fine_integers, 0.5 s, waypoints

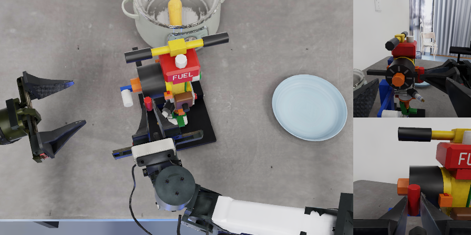R 299 52 263, 98 22 1, 22 -98 1, 13. L 285 182 317, 33 -94 2, -95 -33 1, 80. Camera 2 6 878, 41 -1 -91, -2 -100 0
29923,5197,26329,-20944,-2414,-21157,1347,28496,18170,31652,14358,-10111,14543,8000

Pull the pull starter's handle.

29923,5198,26329,-20952,-2377,-21138,3106,28505,18171,31651,14358,-10110,14546,8015
